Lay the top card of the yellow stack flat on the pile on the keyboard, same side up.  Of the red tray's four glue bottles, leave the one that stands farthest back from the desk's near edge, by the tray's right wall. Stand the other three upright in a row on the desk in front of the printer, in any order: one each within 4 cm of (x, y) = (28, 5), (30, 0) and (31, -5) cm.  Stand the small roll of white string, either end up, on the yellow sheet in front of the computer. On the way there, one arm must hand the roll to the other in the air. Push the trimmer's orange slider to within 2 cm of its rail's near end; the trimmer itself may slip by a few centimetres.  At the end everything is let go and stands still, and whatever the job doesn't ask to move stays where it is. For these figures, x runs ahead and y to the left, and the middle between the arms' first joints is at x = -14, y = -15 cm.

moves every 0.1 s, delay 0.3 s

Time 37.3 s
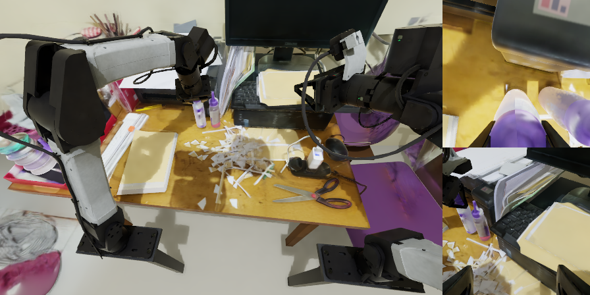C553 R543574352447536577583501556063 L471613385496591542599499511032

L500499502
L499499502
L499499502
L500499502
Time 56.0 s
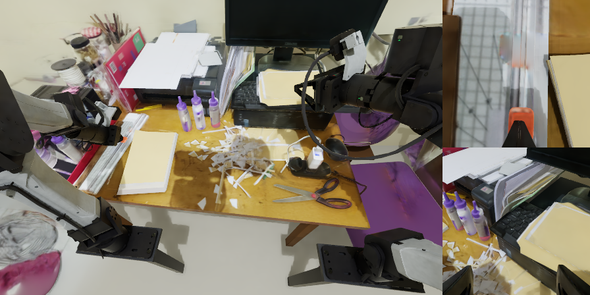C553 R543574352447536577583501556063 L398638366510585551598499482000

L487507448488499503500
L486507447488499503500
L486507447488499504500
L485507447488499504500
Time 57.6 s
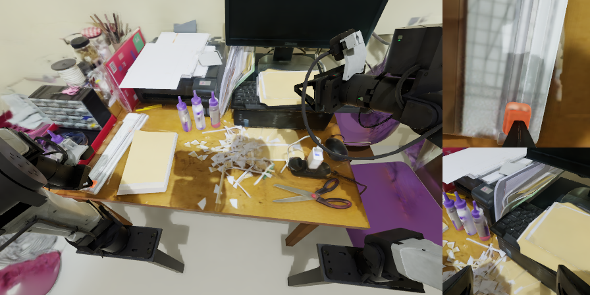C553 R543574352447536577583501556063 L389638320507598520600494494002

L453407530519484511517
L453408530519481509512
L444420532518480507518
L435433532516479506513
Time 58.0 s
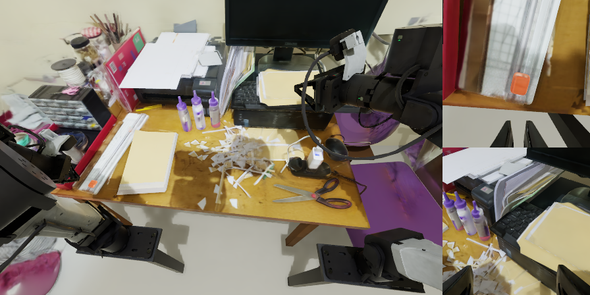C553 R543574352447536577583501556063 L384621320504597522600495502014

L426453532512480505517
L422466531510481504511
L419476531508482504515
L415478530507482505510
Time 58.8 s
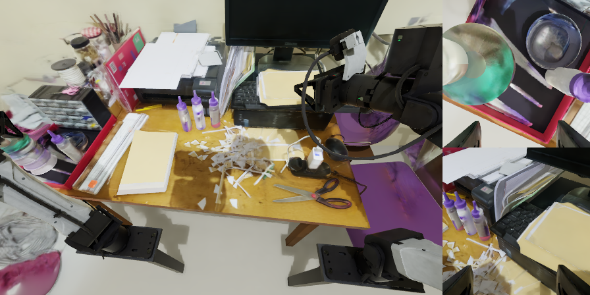C553 R543574352447536577583501556063 L342601340491594533593496537057

L474475501505493507500
L482474499505495507500
L486475497505497507500
L487476498505498507500
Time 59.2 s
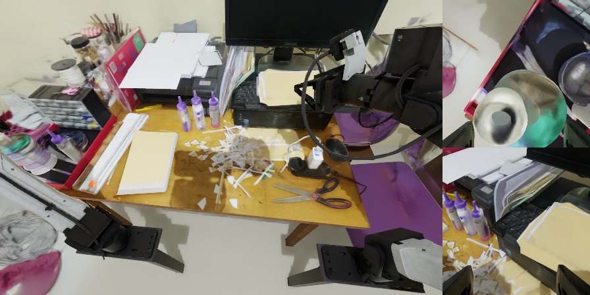C553 R543574352447536577583501556063 L327602345487594532589497546065

L487477497505498507500
L487477497505498507500
L490479498504498506500
L494483500503499504500
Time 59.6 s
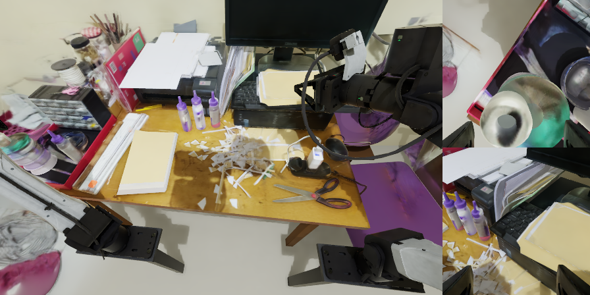C553 R543574352447536577583501556063 L326601345486594532588497548065

L498488502502500503500
L500492501
L501495500
L502496500
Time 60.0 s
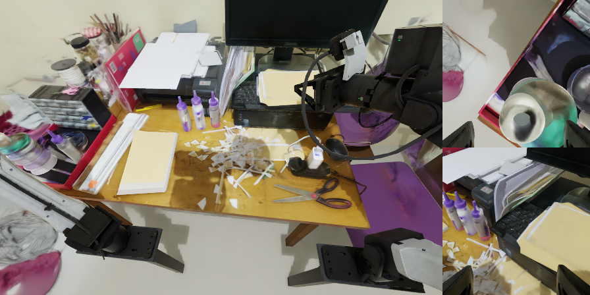C553 R543574352447536577583501556063 L323597345481592534587500550065

L501496500
L501496500
L501496500
L501496500
L501496500
L501497500
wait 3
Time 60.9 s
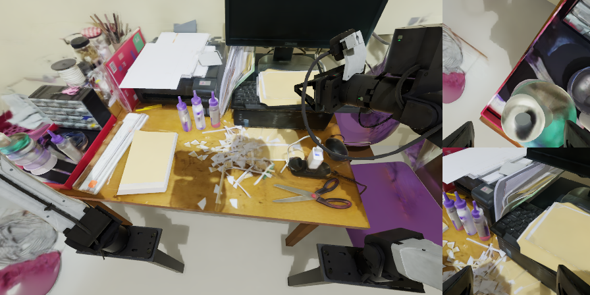C553 R543574352447536577583501556063 L323596345480592534587500550065

hold
L504511498
L507520496499500498500
L510531495498500497500
L509540495498500496500
L506538496498500496500
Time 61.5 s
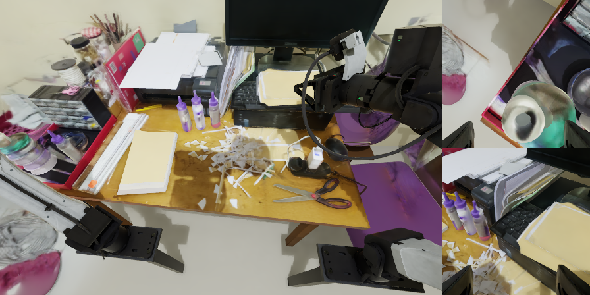C553 R543574352447536577583501556063 L323596345479591535587501550065

L504533497499500497500
L501523499
L502519498499500499500
L502514498
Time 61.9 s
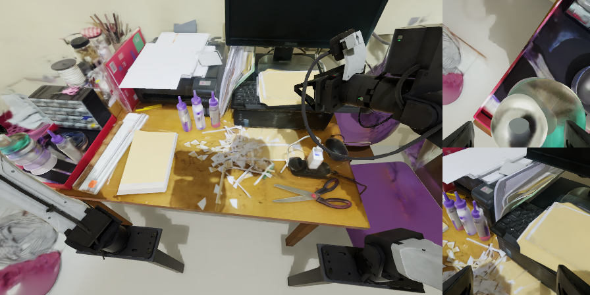C553 R543574352447536577583501556063 L324604344480591535587500549065

L504513497
L504511497
L504511497
L503510498
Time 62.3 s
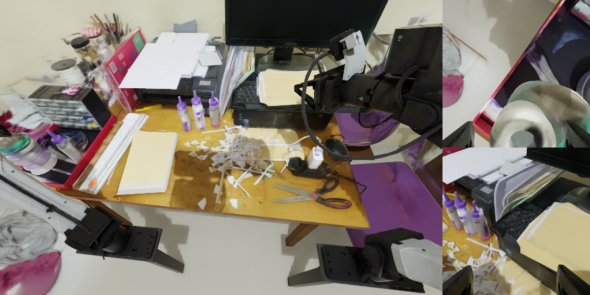C553 R543574352447536577583501556063 L324607345479591536587501550065

L503510498
L503508498
L502506499
L501504499
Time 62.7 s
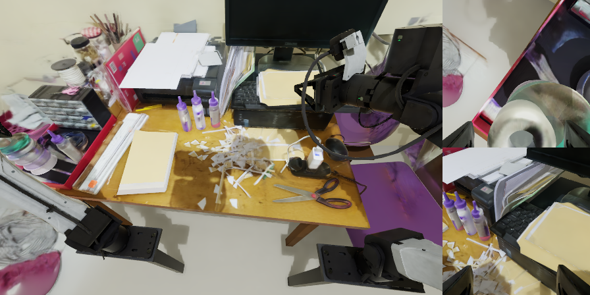C553 R543574352447536577583501556063 L324608344479591536587501550065

hold
hold
hold
hold
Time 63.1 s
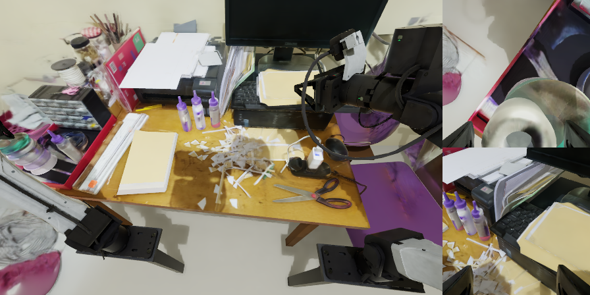C553 R543574352447536577583501556063 L325609344480592535587500550065

L499500500500500500460
L499500500500500500460
L499500500500500500460
L499500500500500500460
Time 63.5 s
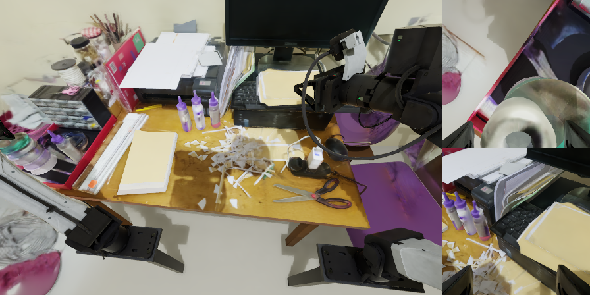C553 R543574352447536577583501556063 L325609344480592535587500550055

L499500500500500500460
L499500500500500500460
L500490500
L500480500
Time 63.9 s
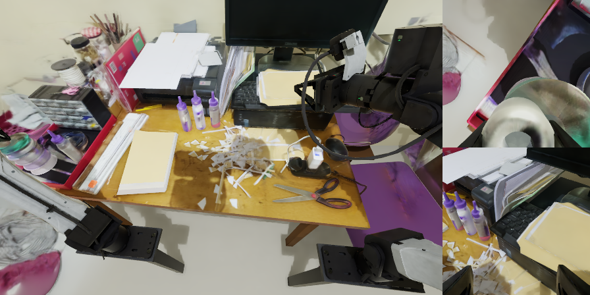C553 R543574352447536577583501556063 L325609344480592535587500550042

L512468503502504501490
L520459508506507504490
L547459512510513505490
L569458516515519506490
L588465521516524504490
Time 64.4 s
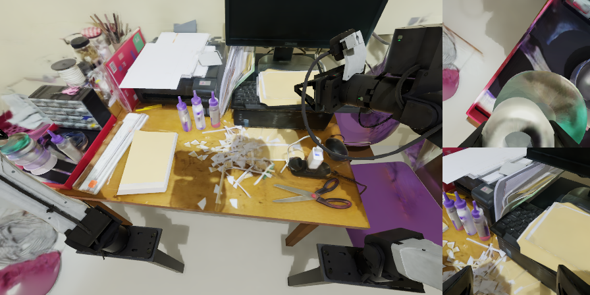C553 R543574352447536577583501556063 L328605343482592534587498549042

L591471523517525502490
L591477522516525500490
L591479520515525498490
L592481517512523492490
